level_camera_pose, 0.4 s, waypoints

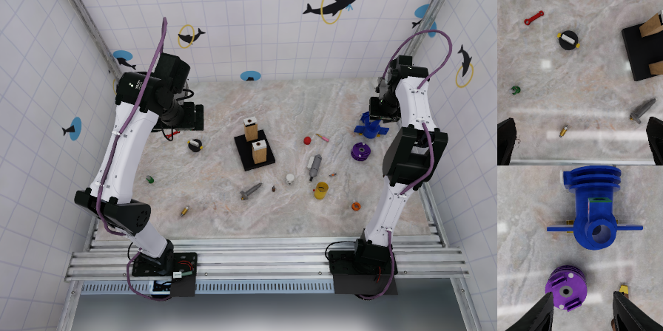R 406 802 621, 4 98 20, 99 -1 -14, 42. L -210 624 485, -2 92 39, 100 1 2, 93. Camera 945, -4 87 49, 100 4 0
R601700405504598520599499486042 L448656371498592539600501502093

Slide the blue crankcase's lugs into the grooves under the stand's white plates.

R607705410504596526599499487039 L448656371498592539600502502093
